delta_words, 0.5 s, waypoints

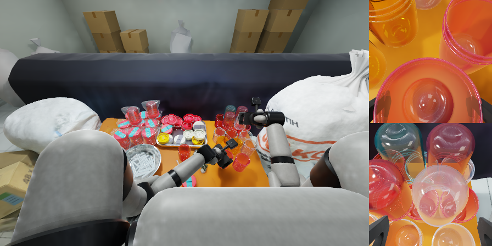R 361 499 546, 2 66 75, 100 2 -4, 85. L 227 632 367, 62 74 26, 40 -1 -92, 70. Base. Camera 721, -1 70 72, 100 1 0

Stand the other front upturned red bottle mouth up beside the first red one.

R right 3 down 3 near 2 tipaway 0 close 1 L right 1 away 1 tipaway 0 close 16 B500500500
